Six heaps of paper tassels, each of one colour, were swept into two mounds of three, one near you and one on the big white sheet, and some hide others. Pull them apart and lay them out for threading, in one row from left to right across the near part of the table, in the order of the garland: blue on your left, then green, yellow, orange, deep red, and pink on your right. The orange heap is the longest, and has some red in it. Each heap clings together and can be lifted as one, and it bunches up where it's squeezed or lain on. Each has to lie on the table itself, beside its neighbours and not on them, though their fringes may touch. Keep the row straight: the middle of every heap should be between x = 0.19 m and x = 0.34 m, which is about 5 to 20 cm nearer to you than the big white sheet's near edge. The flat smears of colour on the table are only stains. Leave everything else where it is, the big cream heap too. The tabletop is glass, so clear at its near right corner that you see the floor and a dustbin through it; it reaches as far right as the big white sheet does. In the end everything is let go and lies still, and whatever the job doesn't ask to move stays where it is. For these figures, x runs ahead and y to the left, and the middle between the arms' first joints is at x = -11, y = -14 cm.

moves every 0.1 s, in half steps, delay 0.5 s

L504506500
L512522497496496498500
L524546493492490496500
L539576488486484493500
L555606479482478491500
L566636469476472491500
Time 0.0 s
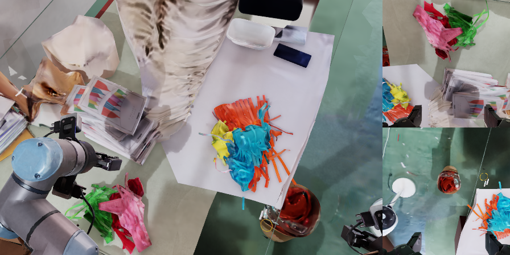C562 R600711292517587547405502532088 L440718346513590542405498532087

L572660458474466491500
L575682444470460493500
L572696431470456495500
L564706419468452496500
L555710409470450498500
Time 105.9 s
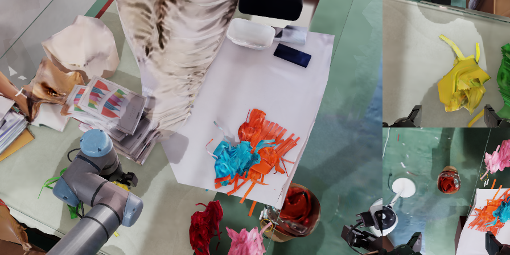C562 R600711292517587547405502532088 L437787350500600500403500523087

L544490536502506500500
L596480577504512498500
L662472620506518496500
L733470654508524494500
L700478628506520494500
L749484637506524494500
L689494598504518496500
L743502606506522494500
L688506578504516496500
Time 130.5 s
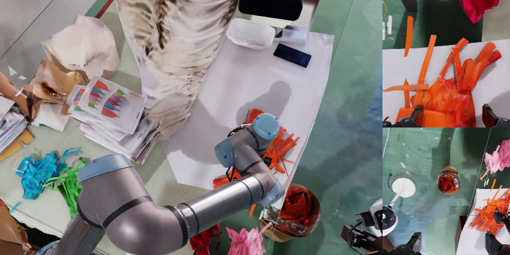C562 R600711292517587547405502532088 L547806372493600502407493537083

L498510500
L498510500
L498510500
L498510500
L498510500
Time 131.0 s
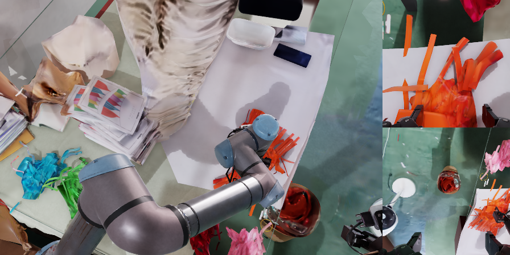C562 R600711292517587547405502532088 L547807372493600502407493537083

L500510500
L500510500
L500510500
L498508500
L498508500
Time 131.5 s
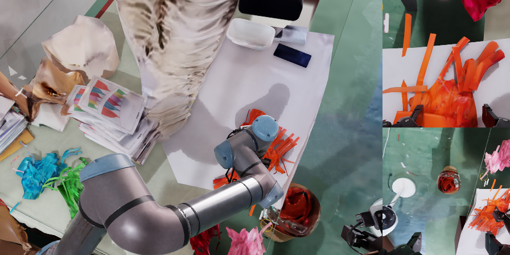C562 R600711292517587547405502532088 L547808372493600502407493537083

L498508500
L498510500
L498510500
L498510500
L498510500
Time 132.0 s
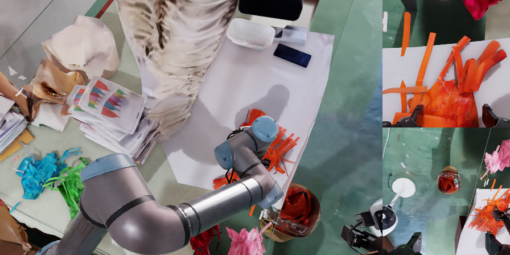C562 R600711292517587547405502532088 L547809372493600502407493537083

L498510500
L500510500
L500510500
L500510500
L498510500
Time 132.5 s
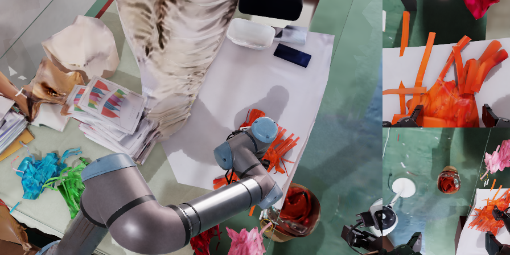C562 R600711292517587547405502532088 L547810372493600502407493537083

L498510500
L498510500
L498510500
L498510502
L498510502
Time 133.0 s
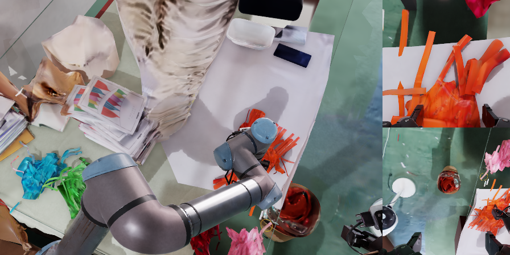C562 R600711292517587547405502532088 L547812372493600502407493537083

L498510500
L498510500
L498510500
L500510500
L500510500
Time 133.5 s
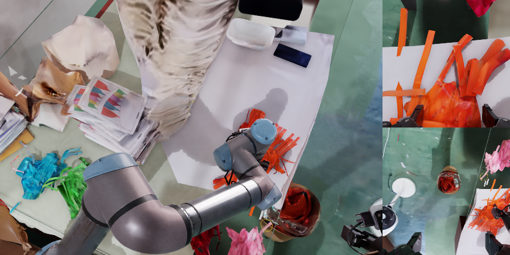C562 R600711292517587547405502532088 L546813372493600502407493537083

L500508500
L498508500
L498508500
L498508500
L498508500
